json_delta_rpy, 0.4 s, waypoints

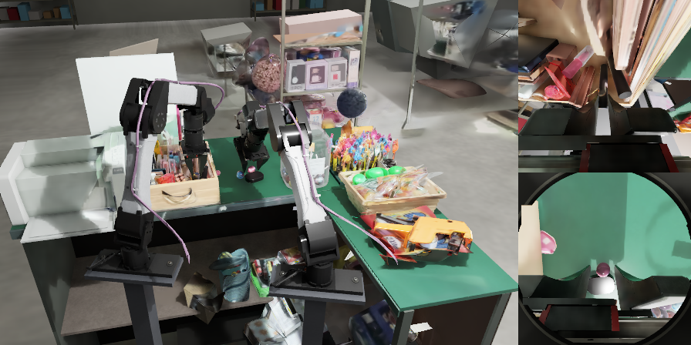R 517 11 24, 49 28 -82, 49 -87 0, 50. L 316 150 94, -6 3 -100, 36 -93 -5, 18. Camera -804 -187 771, 86 11 -50, 13 -99 0

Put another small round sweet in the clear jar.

{"right": {"position": {"x": -0.6, "y": -2.0, "z": -6.1}, "rotation": {"roll": -0.1, "pitch": 0.7, "yaw": 0.4}, "grip": 0.59}, "left": {"position": {"x": 0.1, "y": -0.2, "z": -0.2}, "grip": 0.00}}
